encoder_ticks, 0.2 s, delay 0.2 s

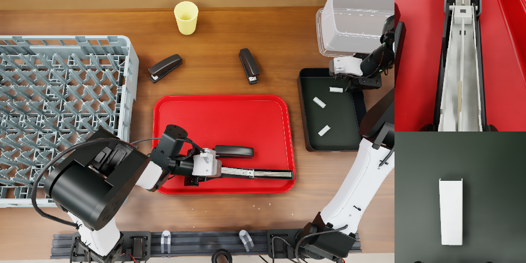R joints -25 148 133 -77 -2 -108, 446 -442 41, -1 7 -100, 99 -13 -2, 33. L joints -31 112 26 36 51 46, 191 -32 17, -8 -88 -47, -100 9 0, 29. Camera 64 30 785, 31 0 -95, -2 -100 0
1763,3728,3559,1169,2021,821,33,1694,3318,2345,2454,2628,2568,29

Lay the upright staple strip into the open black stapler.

1754,3759,3593,1143,1953,803,32,1694,3317,2344,2442,2633,2577,0
